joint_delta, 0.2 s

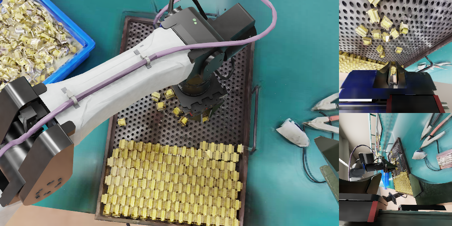R joints 2 72 32 13 -28 60, 337 -191 156, 76 50 -41, -17 -44 -88, 87. L joints -33 139 122 -70 1 -77, 379 16 46, 4 -5 -100, 69 -72 6, 13. Camera 154 8 751, 28 9 -96, 31 -95 0

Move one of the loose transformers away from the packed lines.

L501547532477499501487
